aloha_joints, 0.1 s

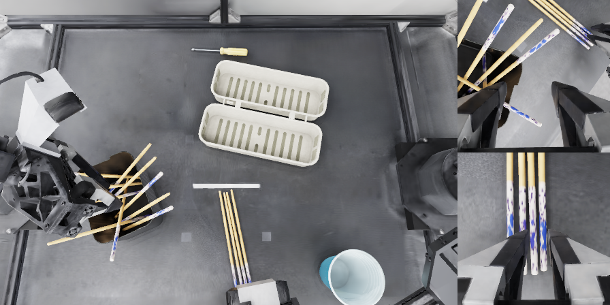R joints 39 41 -12 -29 78 128, -206 -48 28, 50 11 -86, 20 -98 -1, 14. L joints -13 -30 34 3 56 -61, -53 163 249, -6 -49 -87, -66 -63 41, 37. Camera -123 -4 691, 28 0 -96, 0 -100 0
[-0.227, -0.530, 0.598, 0.060, 0.979, -1.059, 0.64, 0.674, 0.715, -0.210, -0.512, 1.356, 2.242, 0.25]

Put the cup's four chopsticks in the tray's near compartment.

[-0.231, -0.285, 0.387, -0.033, 1.304, -1.439, 0.63, 0.654, 0.682, -0.207, -0.496, 1.374, 2.215, 0.32]
